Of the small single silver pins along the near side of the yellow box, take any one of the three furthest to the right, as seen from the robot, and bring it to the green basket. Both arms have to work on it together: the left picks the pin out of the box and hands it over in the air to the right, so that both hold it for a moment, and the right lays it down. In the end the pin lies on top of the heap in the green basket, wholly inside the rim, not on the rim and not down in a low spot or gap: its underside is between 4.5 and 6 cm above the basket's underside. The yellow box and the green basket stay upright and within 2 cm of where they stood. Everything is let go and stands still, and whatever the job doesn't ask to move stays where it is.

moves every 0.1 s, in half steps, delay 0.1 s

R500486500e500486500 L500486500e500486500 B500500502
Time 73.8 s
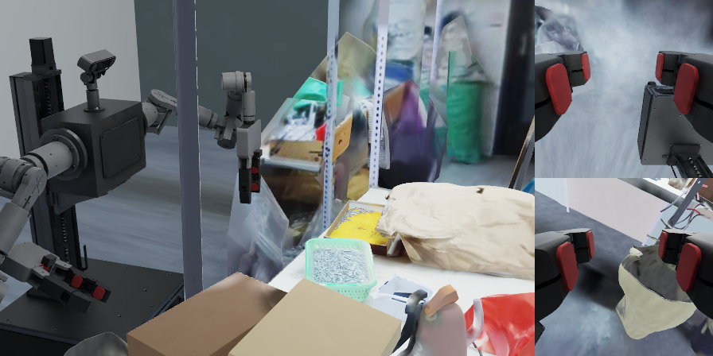C520 R381732631588537472483470406106e307697599 L485730823501600497469498405106e466666870 E500530

R499474498e499470498 L499470498e500472500
R499470498e504460501 L499464498e499466498
R500466500e504456501 L501460497e499462498
R500466500e502460499 L501460497e499462498
R499466498e502462499 L501460497e499464498
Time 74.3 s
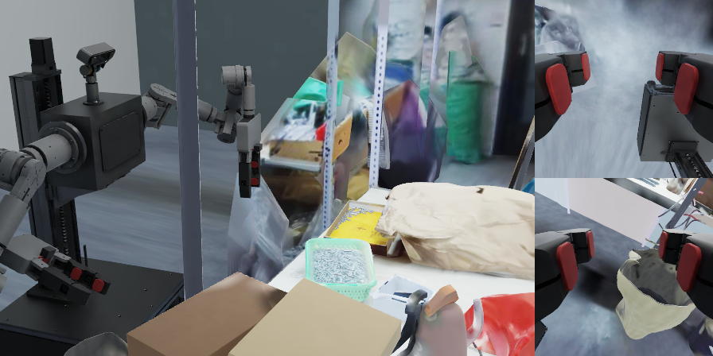C520 R382724631588537472483470406106e307690599 L485722824500600498470498405106e466660870 E500530

R497470499e504458501 L499462498e499466498
R499466498e504454501 L499460498e497462499
R499466498e502458499 L499462498e499462498
R499466498e500460500 L501462497e499464498
R498476501e504466501 L499470498e499472498
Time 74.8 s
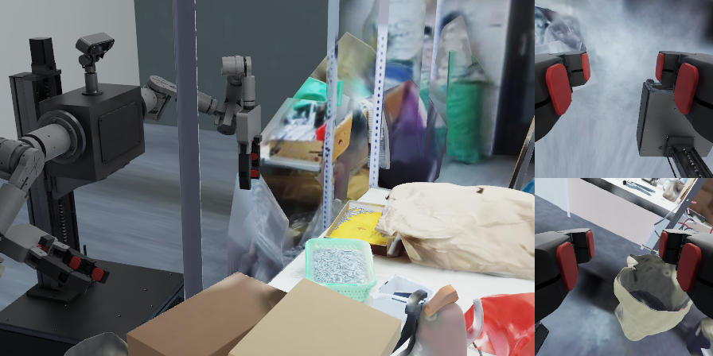C520 R382716631588537472483470406106e307683599 L485714824500600498470498405106e466652870 E500530

R500488500e504478501 L499482498e497484499
Re502492499 L499492498e499494498
Re499498498 L501496497e501498497
Re499498498 L501496497e502498499
Re499498498 L501496497e500498500
L499496498
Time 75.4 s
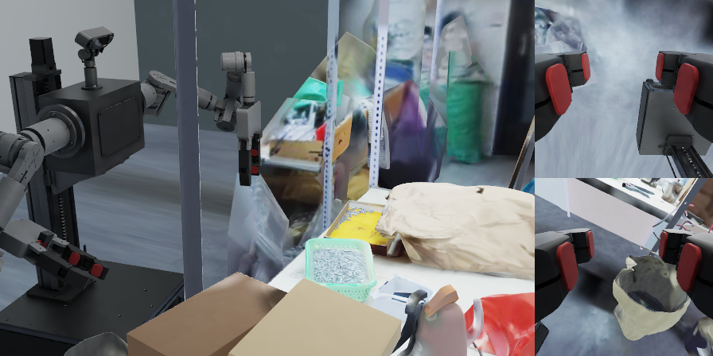C520 R381714631588538472483469406106e307679599 L485711824501600498470498405106e466649870 E500530

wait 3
R510498505499496498490 L498498492
R520496510499492496490 L498496486496500501500
R525494513498492494514 L497494484e498472526
R525494513498492494500 L497492484494500502500e498464532
R525494513498490494509e511480484 L495492485
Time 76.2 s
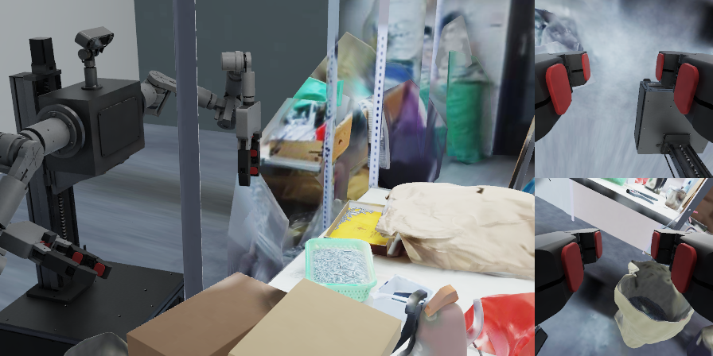C520 R386713633591534476487469406099e310677596 L484710820500600495469495405106e466646872 E500530

R525494513498490494500e513478481 L495494485496500501500
R525494513497490497500 L497494484494502502500
R515496508499494498514 L499496490e497482516
R515498508499494498488 L497496490e499480515
R521498512499492496500 L496494489496500501500
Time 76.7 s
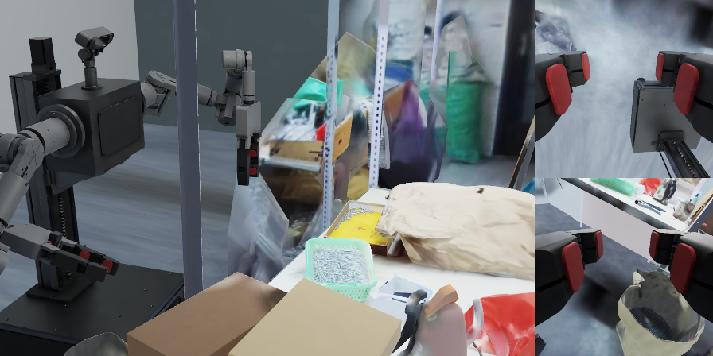C520 R391712636594531483493468405083e314673593 L483709818499600492469492405106e466644874 E500530

R524498515497492497507e523494493 L498494486
R526498515497492497500e525494492 L497494484496500501500
R526498515499490496512 L495494485496500501500
R526498515499490496500 L495494485494500502500
R525500513497490497511 L495494485
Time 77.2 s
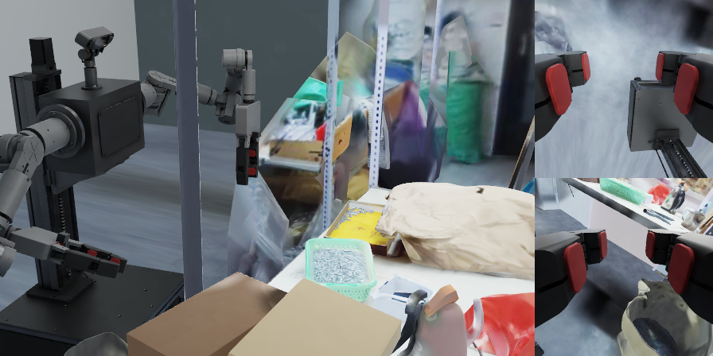C520 R398712640596528490500467406091e319670590 L482708814497599488469487406106e466642874 E500530

R515500508497494497500 L497496490
R515502508497494499495 L499496490498500501500
R520504510499492498500 L498496486496500501500
R527504510499492498494e526484489 L495494485494500502500
R527504510497492499508e527484491 L495494485
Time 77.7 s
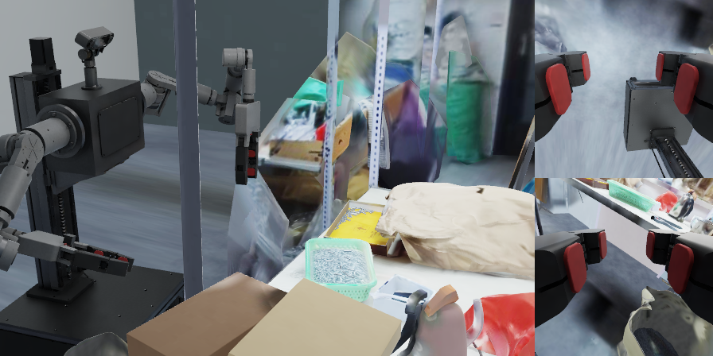C520 R403713643597526496506465407079e322666587 L482707810497599485469484406106e466643874 E500530

R527504512497490499500 L497494484496500501500
R525506513497490499500 L497494484494500502500
R525506511497492499517 L496494487
R520504508497494499500 L497496490
R519504506498494501496 L496496489496502501500
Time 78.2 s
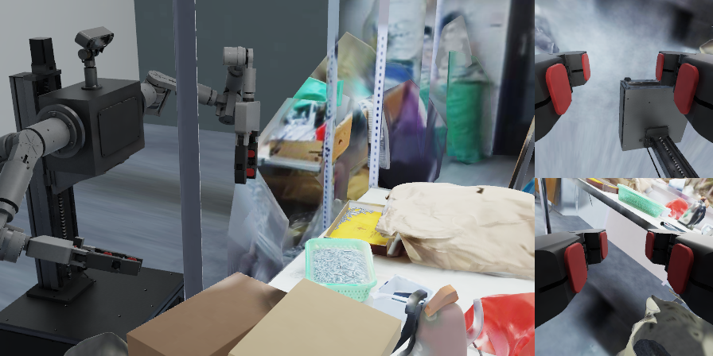C520 R409715646597525503512463408076e327661585 L481706807496598481469481407106e466643873 E500530

R523508507500494500500 L496494487
R527508506500494500500 L497494484496500501500
R526508508498492501515 L497494484494500502500
R526508508498492501500 L495494485
R528508508499494503500e523478494 L495494485496500501500
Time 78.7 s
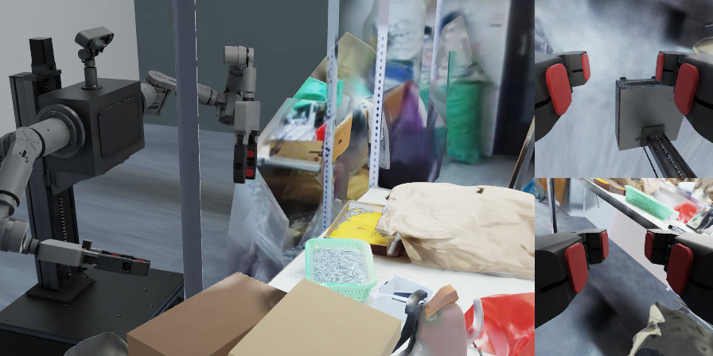C520 R415717649596525509519463409049e330655583 L480705803494597478469477408106e466643873 E500530

R527508506499494503518e523478494 L497494484496500501500
R519504506 L497496490
R519504506500494500506 L497496490496500501500
R523508507501494502487 L498496486
R529508505499494503505 L497494484496500501500e502510487
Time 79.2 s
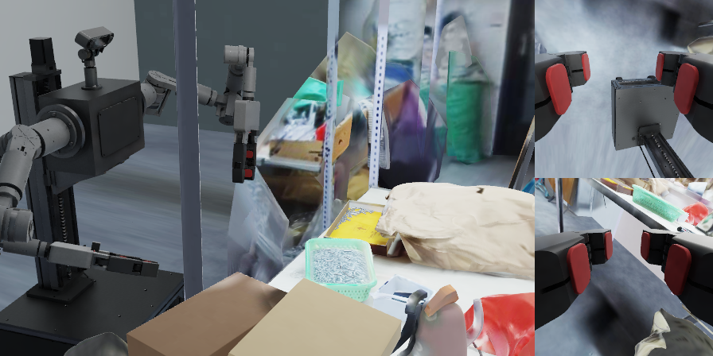C520 R421719650595527514524463410041e334650582 L479703800494597475469474409106e466644872 E500530

R527508506499494503517 L497494484494500502500e501512489
R527506506499494503500 L497494484
R527506506501494502513 L495494485496500501500
R529508505501494502500 L495494485494502502500
R520504504 L497496490
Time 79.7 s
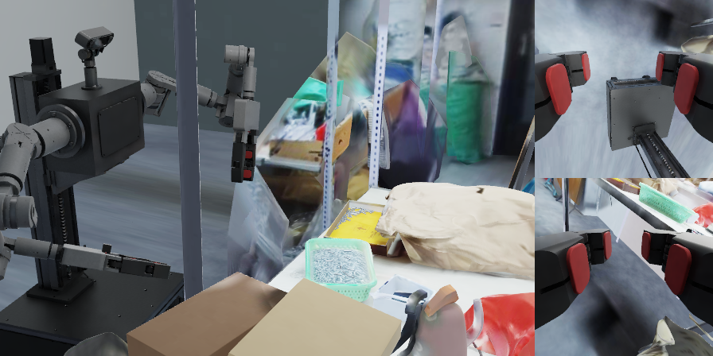C520 R428722652594529519530463412038e336644581 L478702796492595471469470410106e466645870 E500530

R518502505499496503508 L496496489
R524504509499494504487 L496496487496500501500
R528504510501494504512e521472499 L497494484
R528502510501494504500e521474501 L497494484496500501500
R528502510501494504500 L498494486496500501500
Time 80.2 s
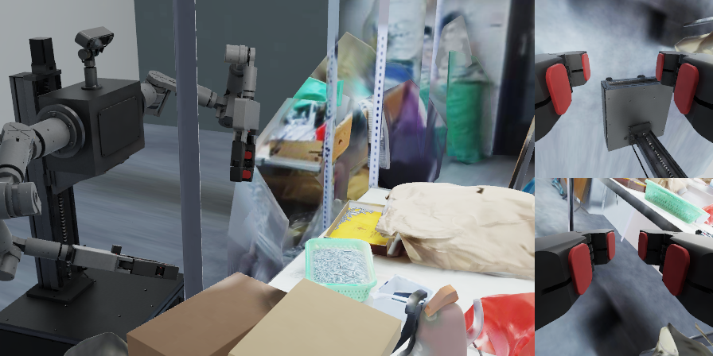C520 R434723654592532523535464413037e339638581 L477701793491594468469467411106e467646869 E500530

R530502507501494504513 L495494485494500502500
R528504508499494503500 L495494485e500512487
R519502506499496503517 L496496489496500501500e501510485
R518500509501494504486 L496496489
R523498512501494504500 L496496487496500501500
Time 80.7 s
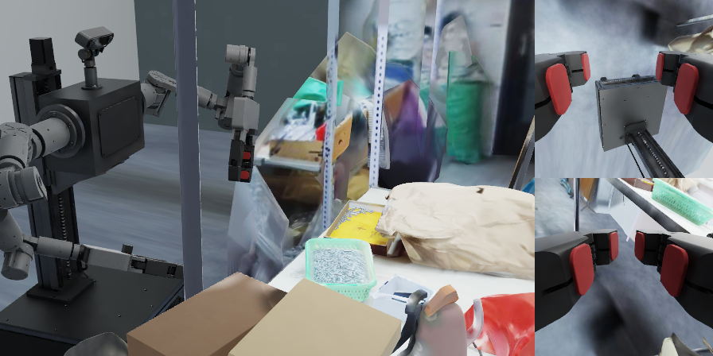C520 R440724656589536528540466415021e343632581 L476700789490593465469463412106e467647867 E500530

R526496515499492504518 L498496486496500501500
R526498517499492504500 L497494484496500501500
R526496515499492504513 L497494484496500501500
R524498515500492506500 L497494484494502502500
R526496515500494506500 L495494485
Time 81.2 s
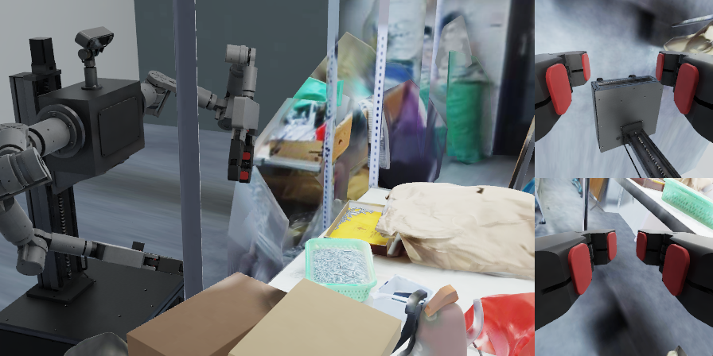C520 R446724660585539534548468418012e346625582 L476699785489592461469460414106e467648866 E500530

R518496511499496504518 L497496490
R517496513499494504486 L496496489496500501500
R518494517497490505491 L497494484494500502500e498514488
R521492520497490505521 L496492482494500502500e499512485
R521490520498490507500 L494494481494500502500
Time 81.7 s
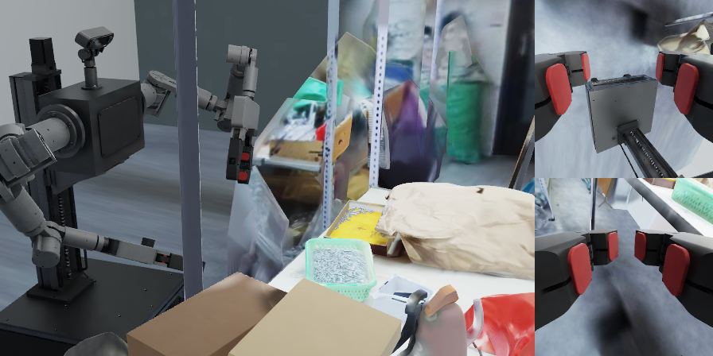C520 R451723664581544539554469422028e349617584 L475697781487590458469456416106e467650865 E500530

R520494521498490507500 L496494480
R521492520498490507512 L496494482495500504500
R511496513497494505512 L499496490
R509492514496492506487 L498496486496500501500
R513488519494490508495 L493492477494500502500
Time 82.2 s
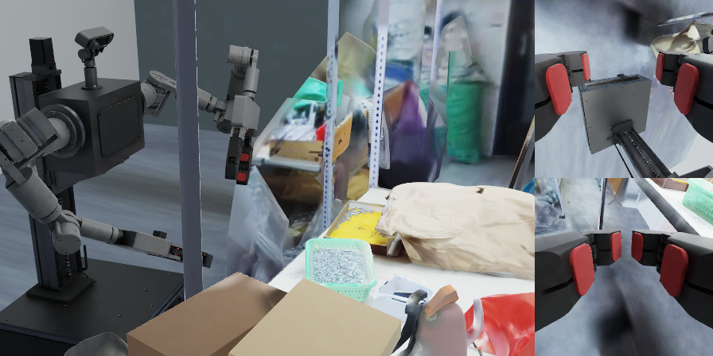C520 R454722668574550544562472427007e354608589 L474696778486588455470453417106e467651863 E500530

R516484522492488509511 L494492475492500502500
R517486520492488509509 L494490475492502502500e499514484
R509492516496490506500 L494494483e499512484
R507488515494490506496e533446548 L494494483496500501500
R505486515490490509500e540428571 L494492477494500502500
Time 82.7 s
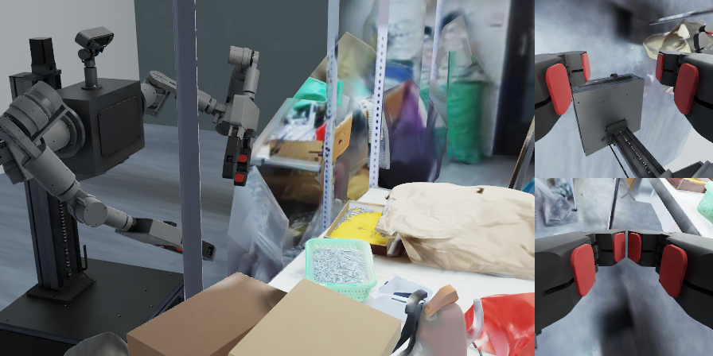C520 R457720672566558547570474434004e360594598 L472694772484585450470448420106e466654860 E500530

R508484516489488510500 L493492473492500502500
R508482516490486509505 L493492473492500502500
R504490511493490504500 L497494484
R501490508491492505500 L496494482494500502500
R501482508490492508500 L494492477492502502500
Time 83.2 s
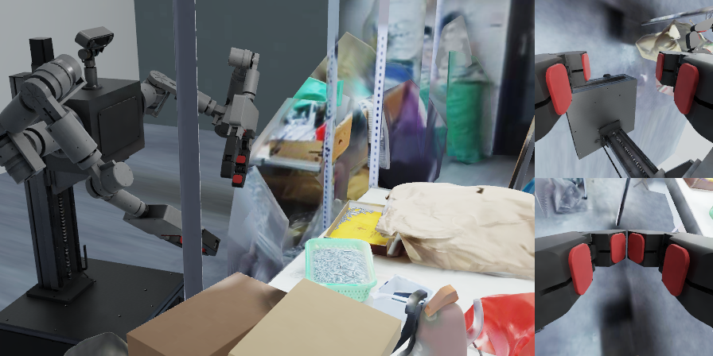C520 R459716675557566548577475442011e369579618 L471693766482582445471443423106e466655859 E500530

R501478510489488510500 L493490473492502502500
R501480510489488510505 L493490473492500502500
R500490506491492505500 L495494485
R498486507492494507500 L495496485496500501500
R497478505490494509500 L494492477494500502500
